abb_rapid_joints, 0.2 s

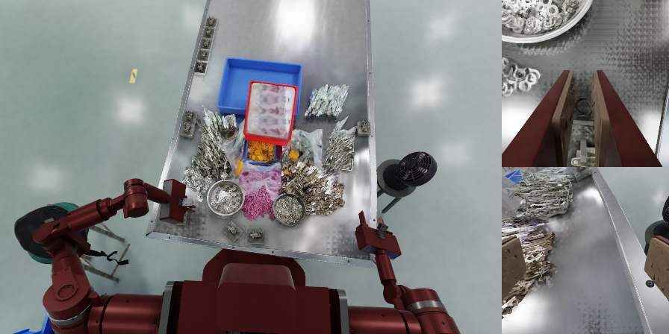R joints 60 -77 -73 -116 38 24 0, 330 -424 81, 91 -2 -41, -16 -93 -32, 74. L joints 36 50 -21 -113 -75 73 21, 334 250 80, 0 -44 -90, -100 -7 3, 9. Camera 79 4 1167, 37 3 -93, 5 -100 -1
T_ROB_R: MoveAbsJ [59.5,-76.8,-72.6,-115.6,38.4,24.2,0.4], vmax, fine, tool0;
T_ROB_R: g_MoveTo 73.9;
T_ROB_L: MoveAbsJ [35.7,49.7,-21.1,-113.1,-75.0,73.2,20.7], vmax, fine, tool0;
T_ROB_L: g_MoveTo 8.7;

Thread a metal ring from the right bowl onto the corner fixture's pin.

T_ROB_R: MoveAbsJ [59.7,-76.8,-72.1,-116.1,38.4,25.0,0.5], vmax, fine, tool0;
T_ROB_L: MoveAbsJ [37.9,42.4,-24.5,-118.3,-76.0,75.1,24.7], vmax, fine, tool0;
T_ROB_L: g_MoveTo 0.7;
